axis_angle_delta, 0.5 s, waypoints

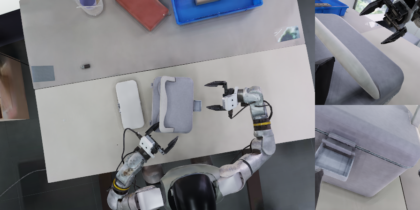R 295 -156 149, 22 89 -40, 92 -6 38, 81. L 204 21 194, 52 -85 -6, -80 -50 34, 76. Camera 259 50 1327, 4 -1 -100, -22 -97 0

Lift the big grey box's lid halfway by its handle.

right position: 0.3 1.0 1.6; rotation: -0.25 -0.89 0.38 7.9; gripper: 6.5
left position: 0.4 -0.1 -0.3; rotation: -0.83 -0.10 0.55 1.1; gripper: 3.4
